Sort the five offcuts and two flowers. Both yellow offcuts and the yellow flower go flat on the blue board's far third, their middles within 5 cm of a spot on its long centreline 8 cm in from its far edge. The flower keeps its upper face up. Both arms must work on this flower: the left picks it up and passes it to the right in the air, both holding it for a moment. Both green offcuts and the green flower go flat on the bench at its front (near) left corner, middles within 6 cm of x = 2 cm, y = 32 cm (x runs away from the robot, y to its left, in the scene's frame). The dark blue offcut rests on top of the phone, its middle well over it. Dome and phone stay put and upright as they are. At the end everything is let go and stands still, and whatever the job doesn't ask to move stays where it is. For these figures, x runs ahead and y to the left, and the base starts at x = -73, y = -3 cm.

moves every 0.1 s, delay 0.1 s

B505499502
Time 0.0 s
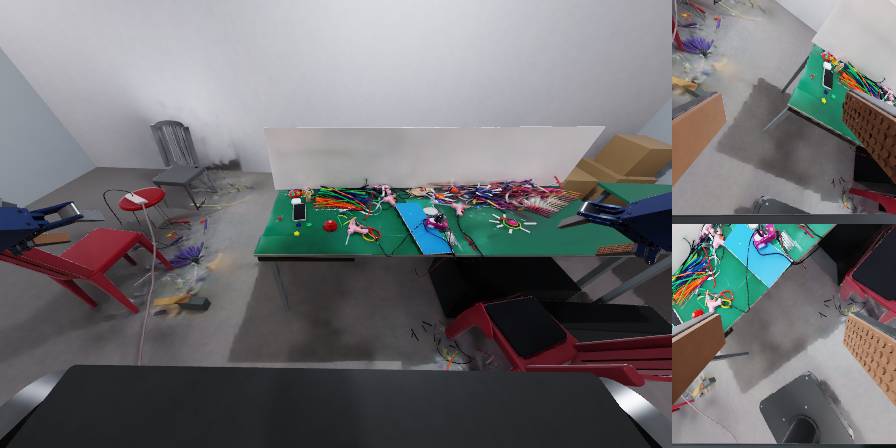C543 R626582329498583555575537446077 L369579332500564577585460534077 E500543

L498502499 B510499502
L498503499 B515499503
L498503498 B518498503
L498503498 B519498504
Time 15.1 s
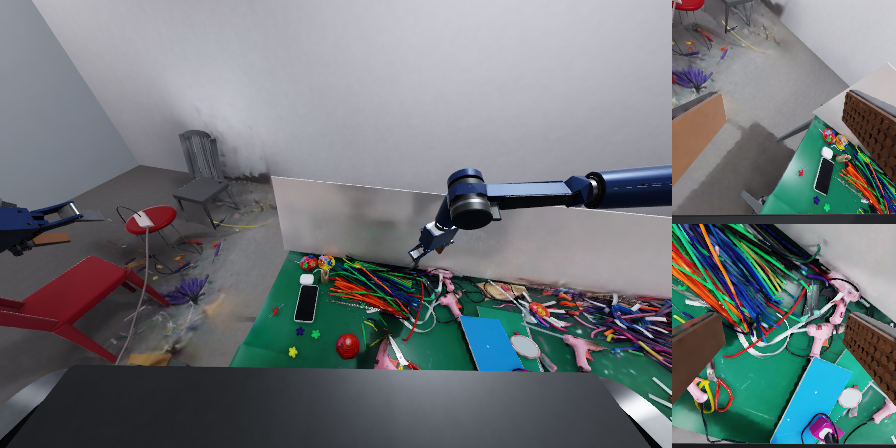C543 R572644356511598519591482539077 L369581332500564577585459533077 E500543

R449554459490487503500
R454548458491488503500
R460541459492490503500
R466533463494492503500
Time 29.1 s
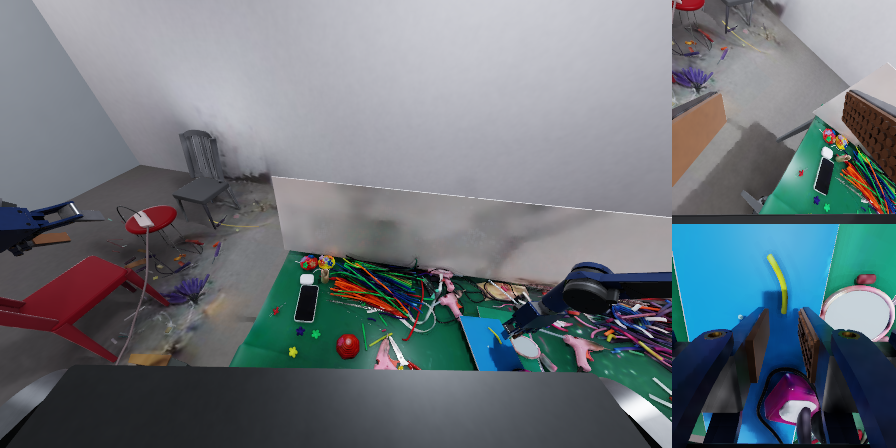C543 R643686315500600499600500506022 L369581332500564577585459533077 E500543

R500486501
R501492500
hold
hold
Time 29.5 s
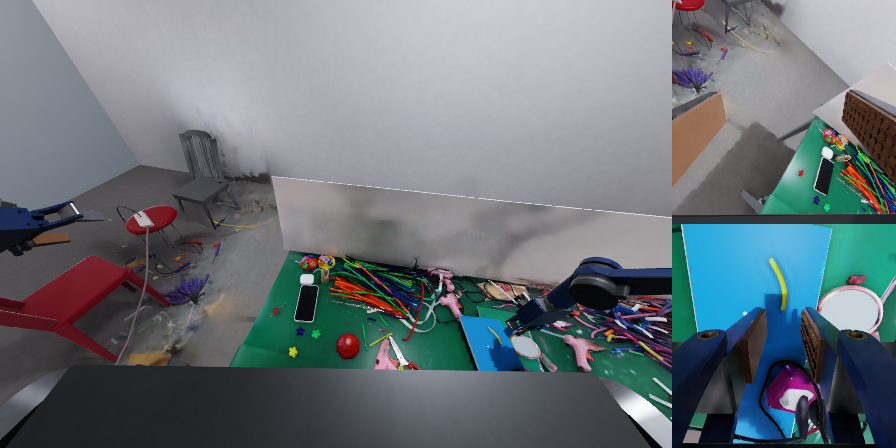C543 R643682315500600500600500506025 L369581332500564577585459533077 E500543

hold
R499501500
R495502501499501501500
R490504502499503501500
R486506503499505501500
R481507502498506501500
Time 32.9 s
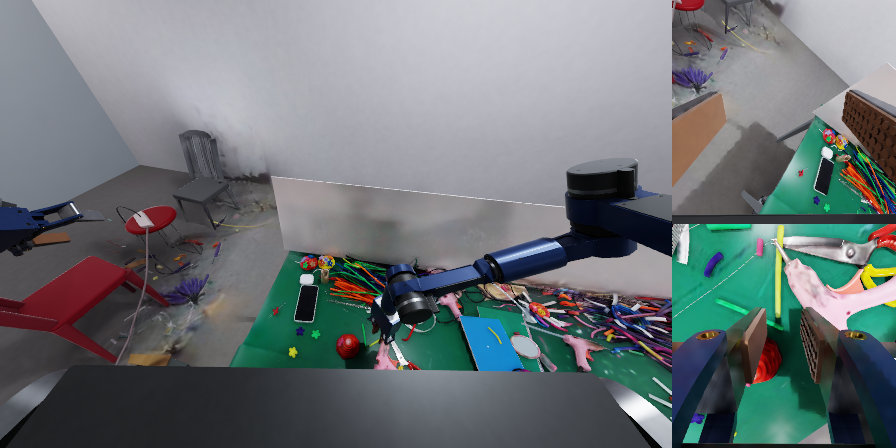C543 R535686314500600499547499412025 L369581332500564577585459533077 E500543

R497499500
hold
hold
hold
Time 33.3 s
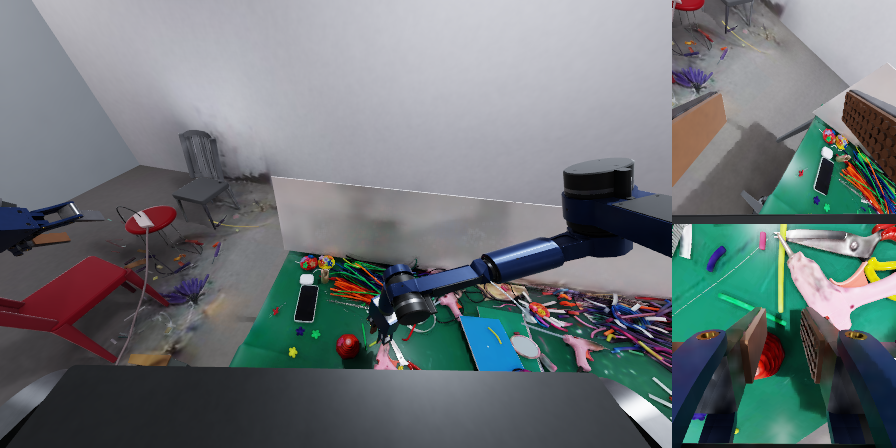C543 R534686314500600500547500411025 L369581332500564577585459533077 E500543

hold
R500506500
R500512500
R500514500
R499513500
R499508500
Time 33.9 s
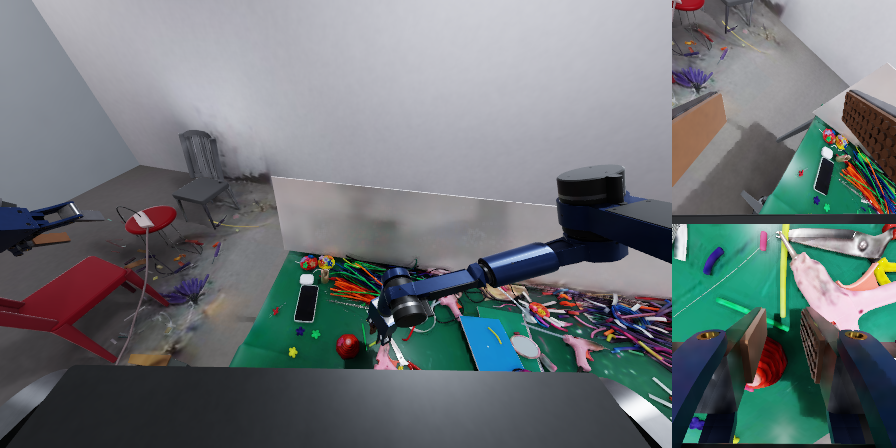C543 R534690315500600500546500411025 L369581332500564577585459533077 E500543

R500507500500499500495
R500509500500499500495
R500509500
R500508500
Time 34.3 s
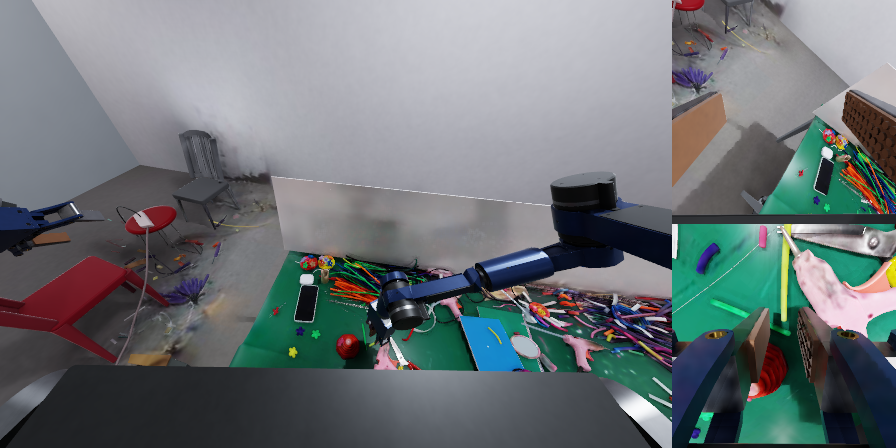C543 R534693315500600500546500411020 L369581332500564577585459533077 E500543

R500508500
R500507500
R499506500
R500506499
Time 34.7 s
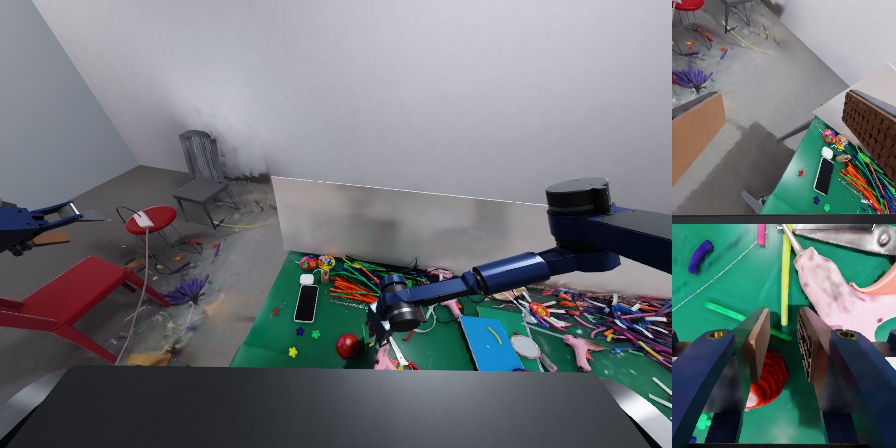C543 R534696315500600500546500411020 L369581332500564577585459533077 E500543

R500505499
R500505500
R500504500
R500504500
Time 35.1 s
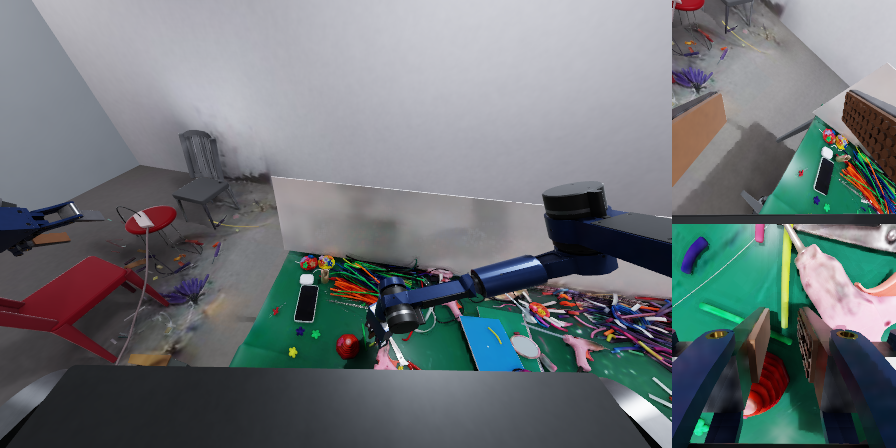C543 R534699315500600500546500411020 L369581332500564577585459533077 E500543

R499504500
R500503500
R500502500
R500502500
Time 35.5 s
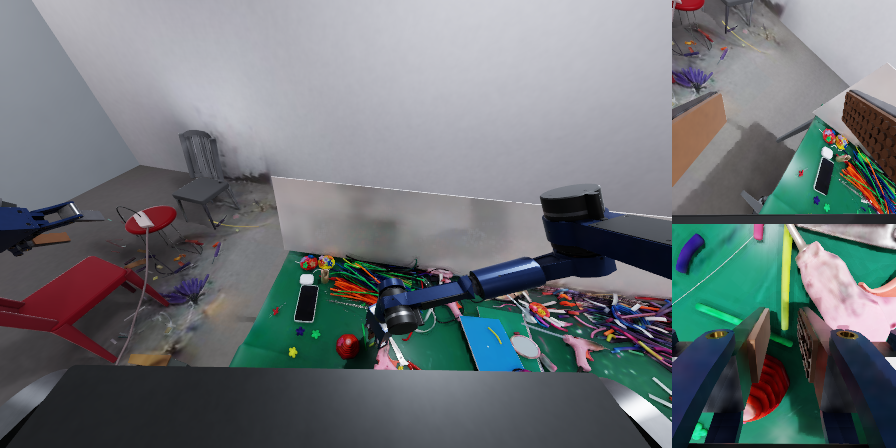C543 R534700315500600500546500411020 L369581332500564577585459533077 E500543

R500503500
R500503500
R500502500
R500502500
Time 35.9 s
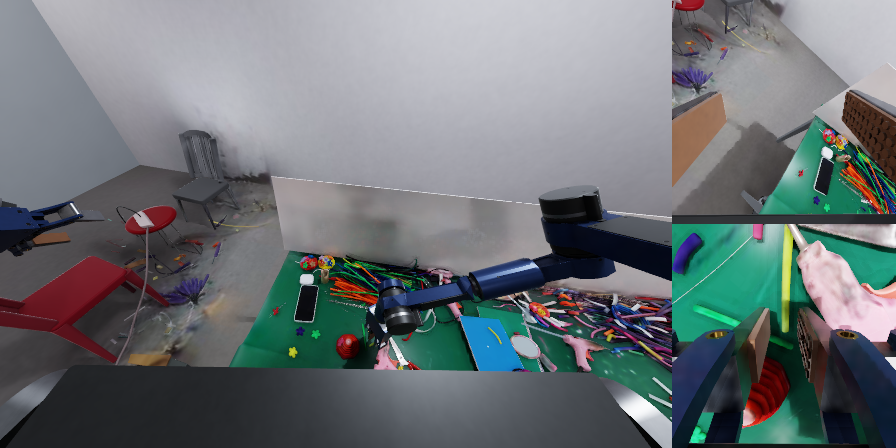C543 R534701315500600500546500411020 L369581332500564577585459533077 E500543

R500503500
R500503500
R500502499
R500502499500499500500
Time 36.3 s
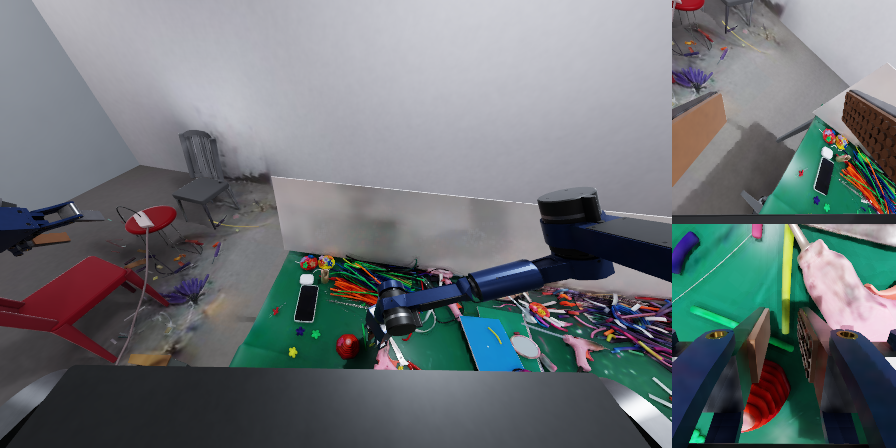C543 R534702315500600500546500411020 L369581332500564577585459533077 E500543

R500502500
R500502500
hold
hold
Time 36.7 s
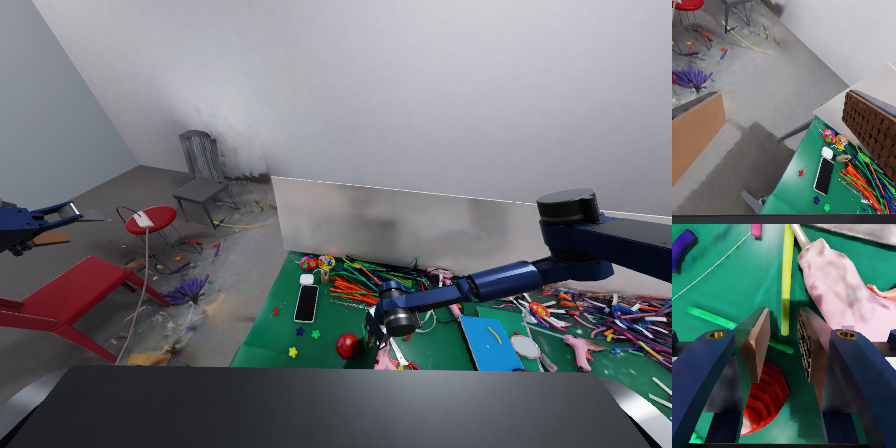C543 R534703315500600500547500412020 L369581332500564577585459533077 E500543

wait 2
R500504500
R499507499
R500506499
R500504499
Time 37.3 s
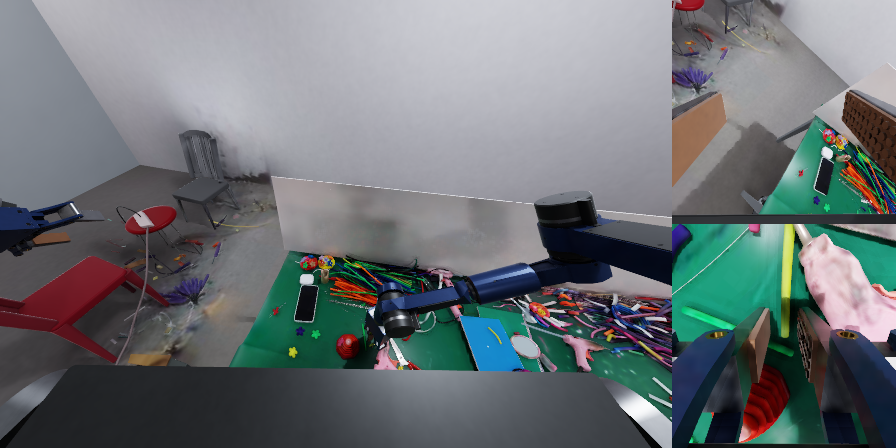C543 R533704315500600500547500412020 L369581332500564577585459533077 E500543

R500504499
R500504500
R500502500500499500481
R500500500500499500481
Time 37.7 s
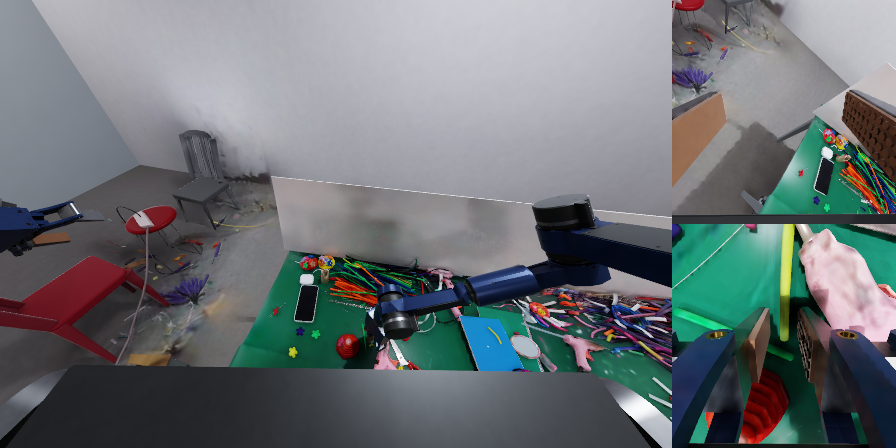C543 R533706315500600500547500412015 L369581332500564577585459533077 E500543

R500500500500500500491
hold
hold
hold
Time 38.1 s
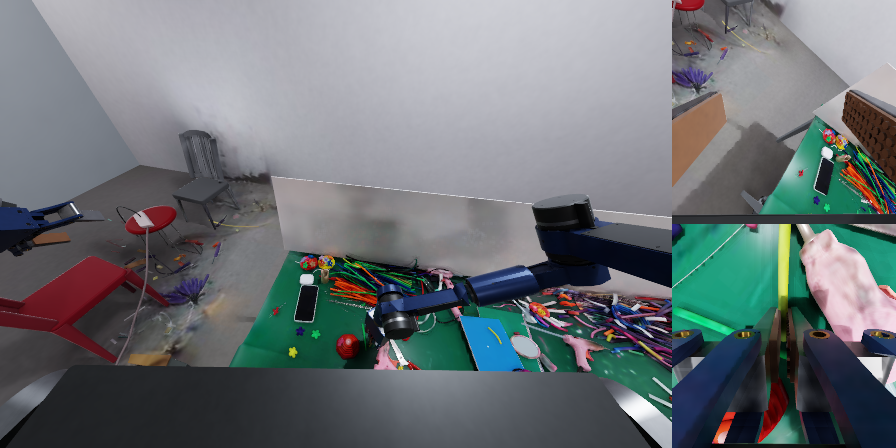C543 R533706315500600500548500412004 L369581332500564577585459533077 E500543

R499497504
R497494508
R497493508
R498493509
R498491506
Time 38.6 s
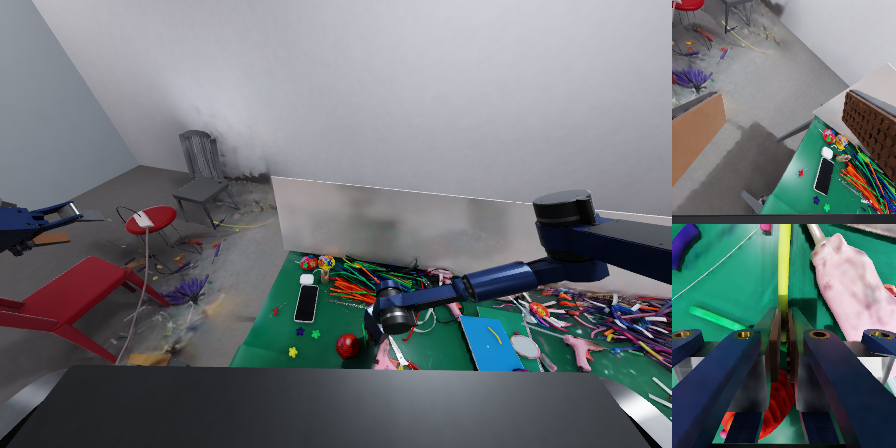C543 R532704317500600500548500412004 L369581332500564577585459533077 E500543

R499489502
R500488501
R500488501
R500488501
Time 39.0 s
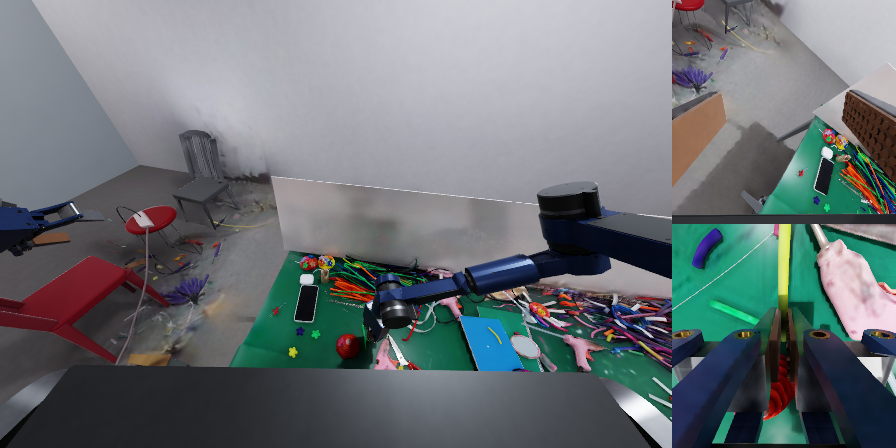C543 R532699318500600500548500413004 L369581332500564577585459533077 E500543

R500488500
R500488500
R500488501
R500488501
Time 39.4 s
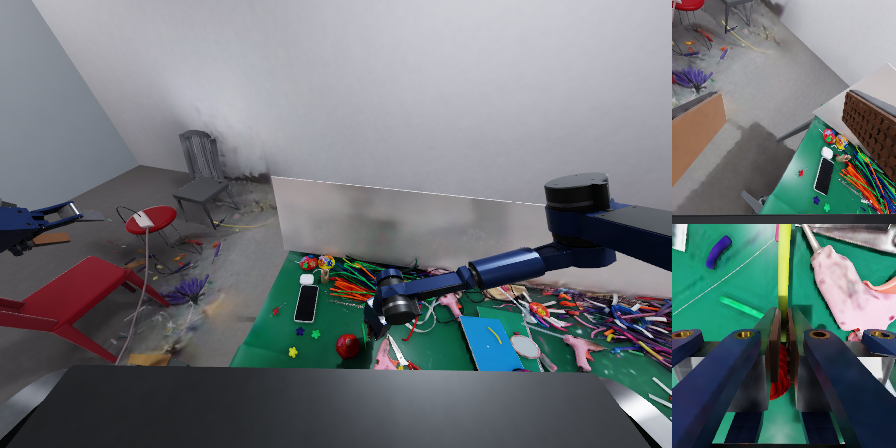C543 R532694318500600500548500413004 L369581332500564577585459533077 E500543

R500488501
R500488501
R500488501
R500493500
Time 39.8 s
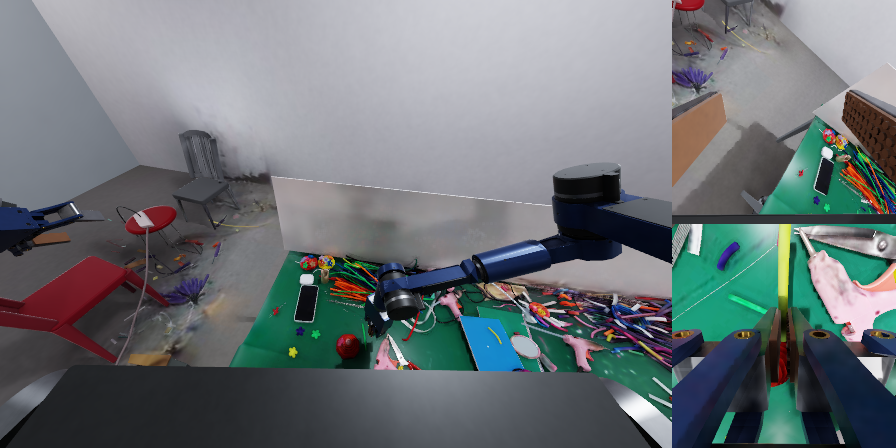C543 R532689318500600500548500413004 L369581332500564577585459533077 E500543

hold
hold
hold
R504501502500502500497
R515503506499508500497
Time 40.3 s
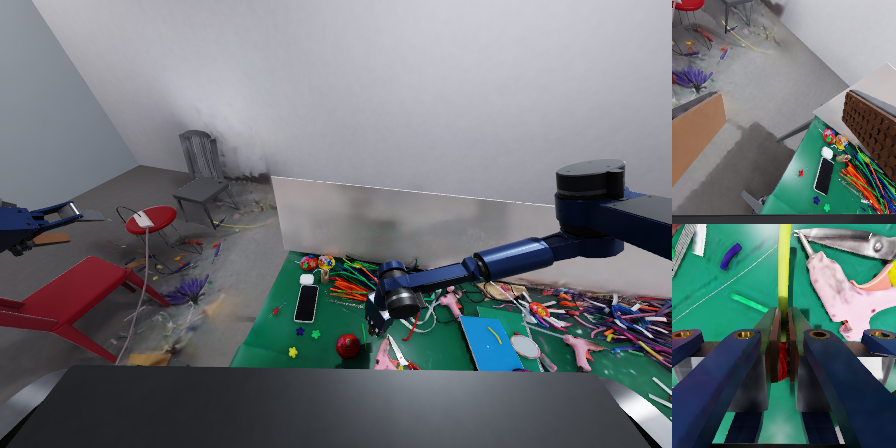C543 R532688318500600500548500412004 L369581332500564577585459533077 E500543

R530506510498516500497
R546508514498523500497
R558508515498529500497
R569507515497534500497
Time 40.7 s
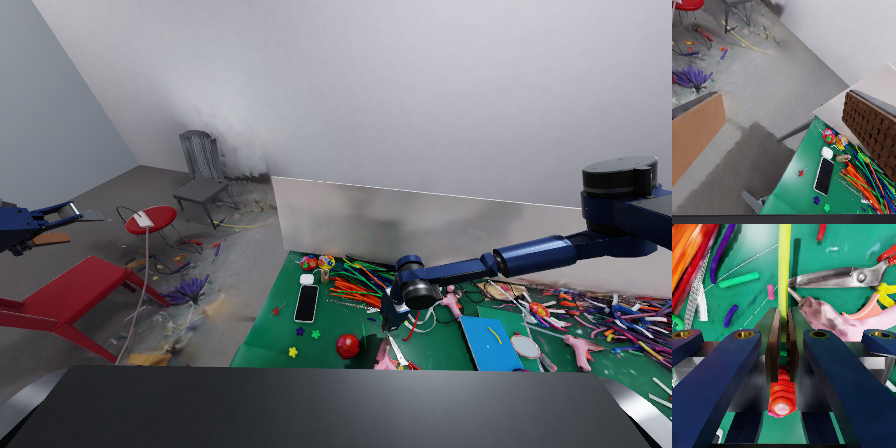C543 R550690324499600497516498401004 L369581332500564577585459533077 E500543

R577505512498537499497
R584501509499539498497
R585497505499539498497
R584495500499538498497
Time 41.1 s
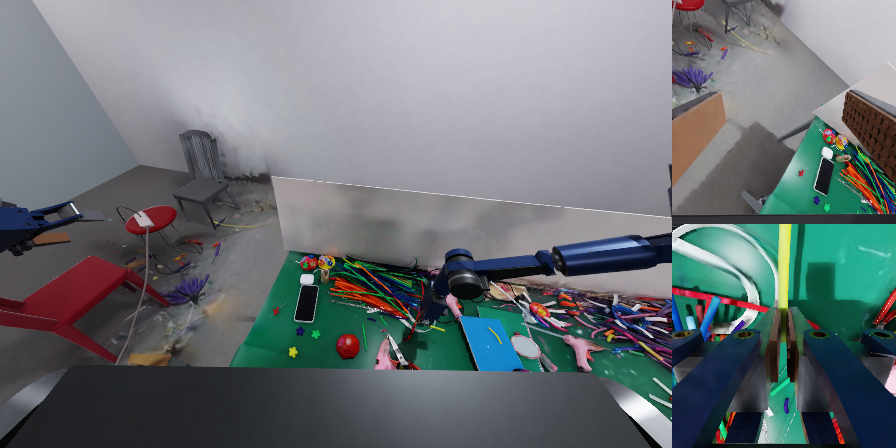C543 R579691327497600496465495407004 L369581332500564577585459533077 E500543

R580492497501537498497
R575488496502534497497
R566487494501529497497
R554488493501524497497
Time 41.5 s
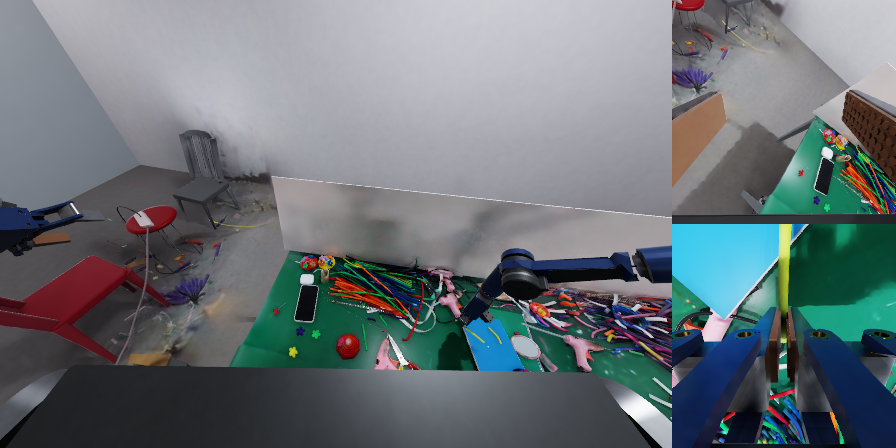C543 R614687324498600498418497442004 L369581332500564577585459533077 E500543

R539490493502518498497
R522494496501510499497
R509498499500503499497
hold
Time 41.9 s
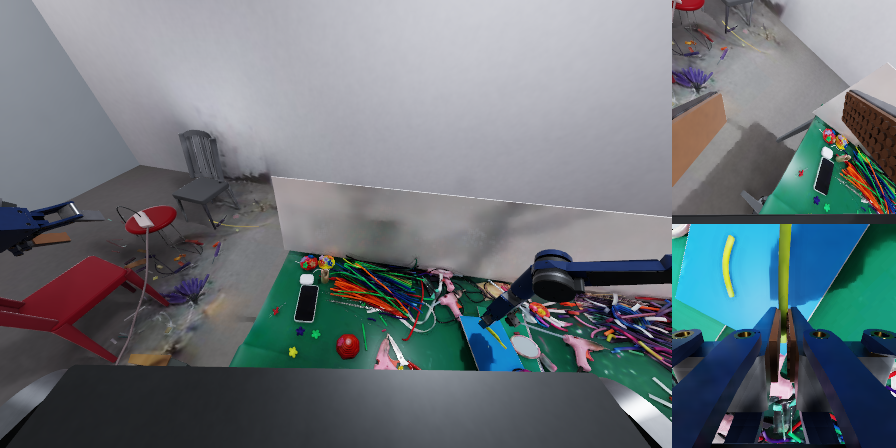C543 R625684323500600500409500458004 L369581332500564577585459533077 E500543

hold
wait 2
R500505500
R500511500
R500513499
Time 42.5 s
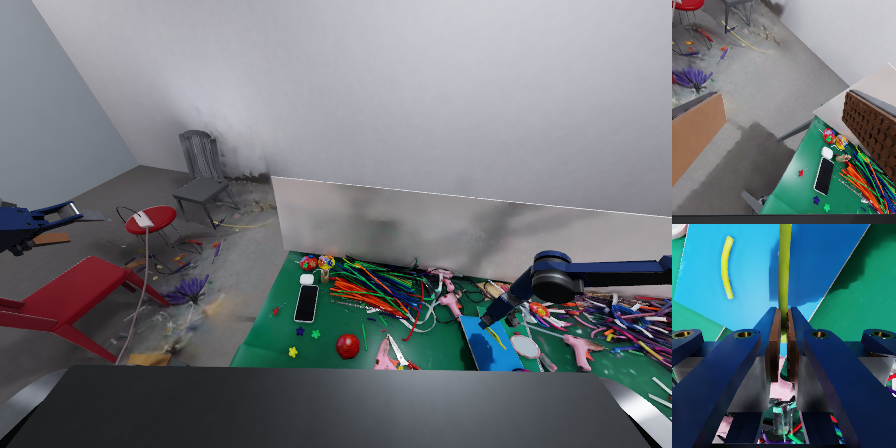C543 R625685322500600500409500458004 L369581332500564577585459533077 E500543

R500513499
R499513499
R499513499
R500514499
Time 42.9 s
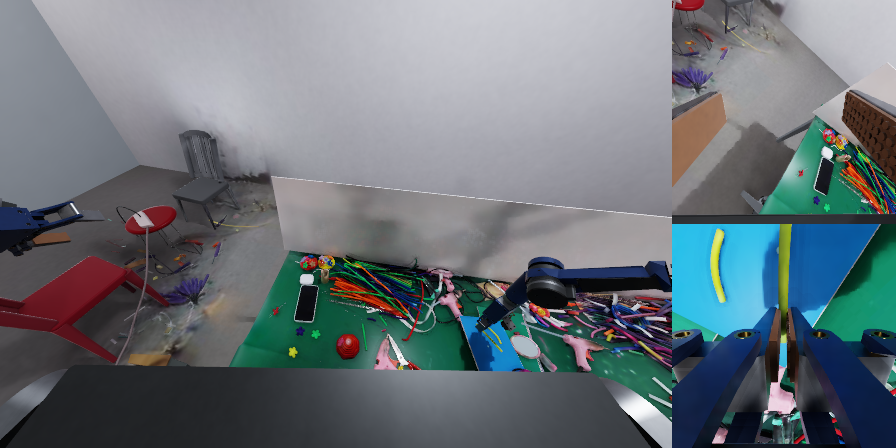C543 R624691322500600500409500458004 L369581332500564577585459533077 E500543

R500513499
R499507499
R499507500
R500509500
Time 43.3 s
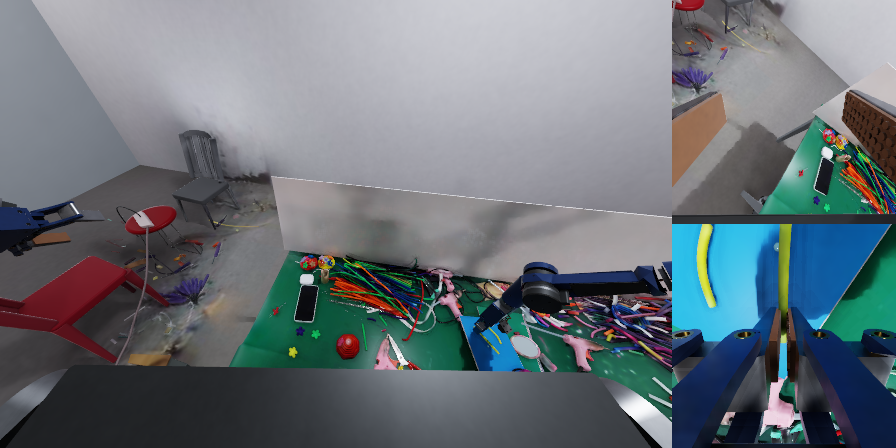C543 R624695322500600500409500458004 L369581332500564577585459533077 E500543

R500507499
R500505500
R500505500
R500503499500500500514
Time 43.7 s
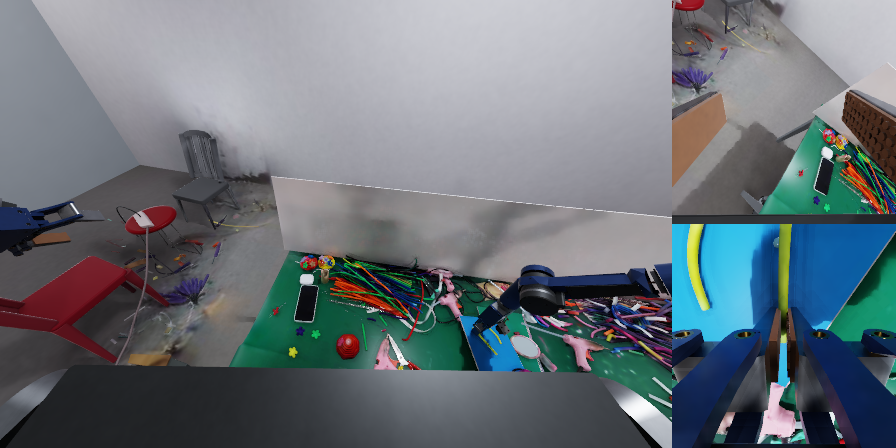C543 R624698322500600500409500458004 L369581332500564577585459533077 E500543

R500501500500500500511
R500501500500500500509
hold
hold
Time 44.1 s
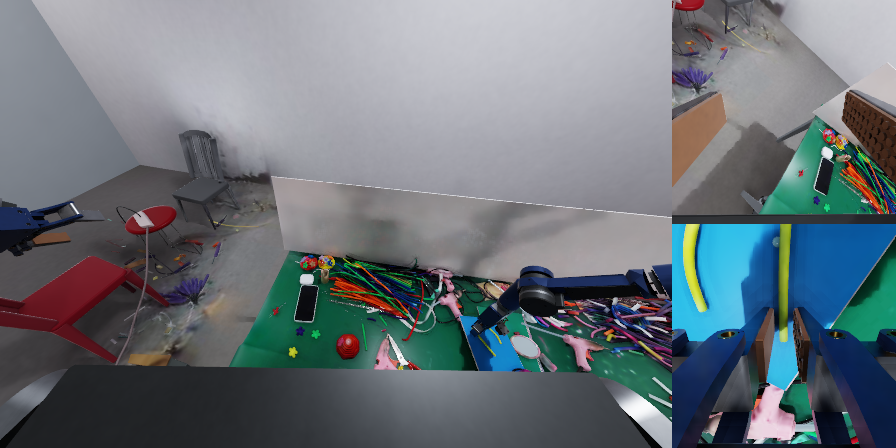C543 R624699322500600500409500458014 L369581332500564577585459533077 E500543

hold
R500494501
R500489500
R500490500500500500512
R500492501500500500512
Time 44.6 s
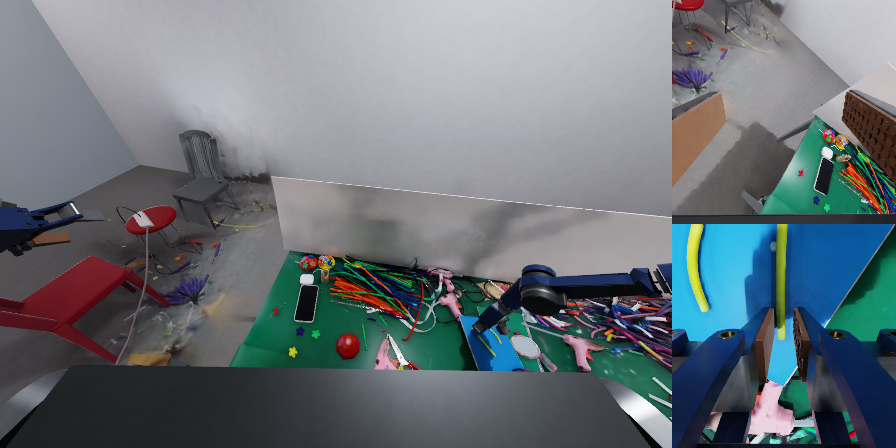C543 R624697322500600500409500458015 L369581332500564577585459533077 E500543

R500493501500500500522
R500493500500500500515
R500493500500500500523
R500493500500500500515
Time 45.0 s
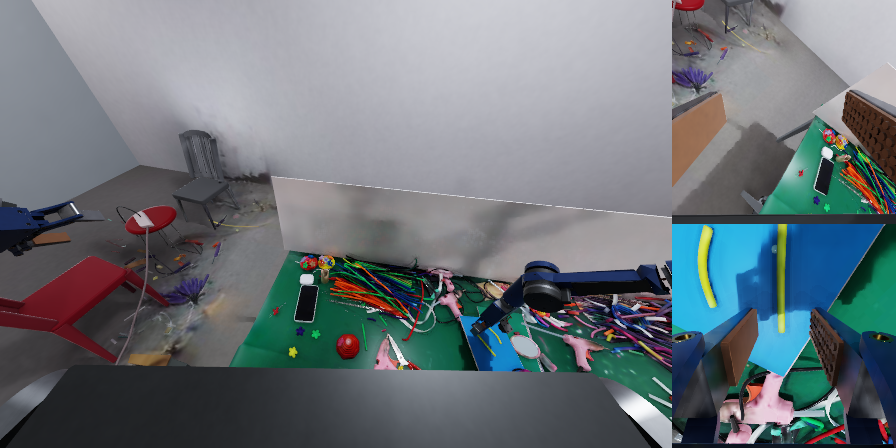C543 R624693322500600499409500458040 L369581332500564577585459533077 E500543

R501496500500500500510
R501499500
hold
hold
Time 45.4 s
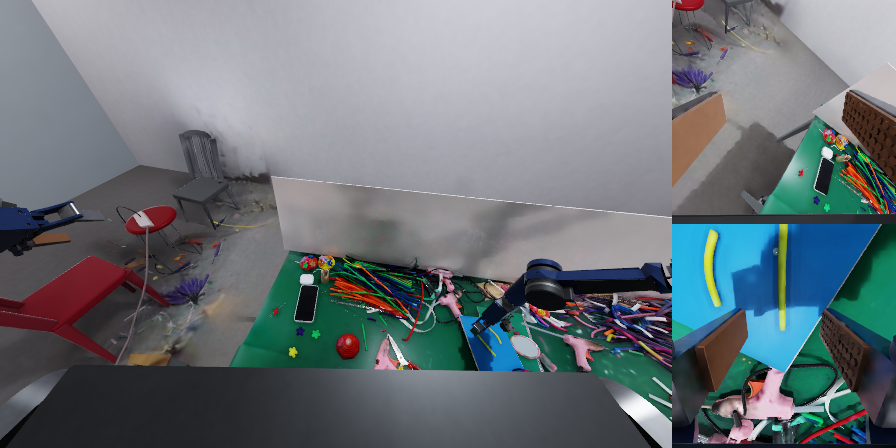C543 R624692322500600499409500459051 L369581332500564577585459533077 E500543

R499500501500499500500
R498499502501496500500
R496497504502492500500
R494496506502488500500
R492495508502485500500
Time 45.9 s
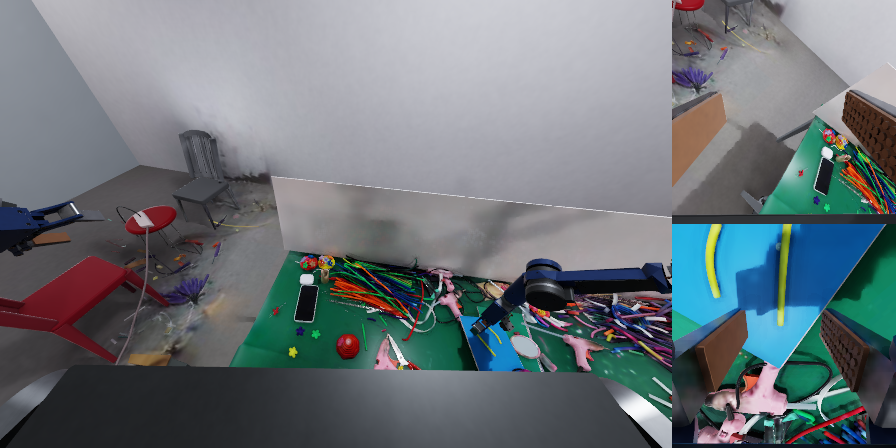C543 R623691323500600501413500451051 L369581332500564577585459533077 E500543

R490494510502482500500
R488492511503479500500
R487491513504477499500
R486490514504475498500
